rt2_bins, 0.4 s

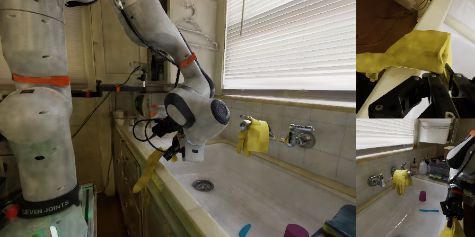R 363 131 243, -11 79 -61, 85 39 36, 10. Camera 108 -502 518, 42 89 -19, 91 -42 0

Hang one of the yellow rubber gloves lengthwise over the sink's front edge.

0 145 129 115 129 127 125 254
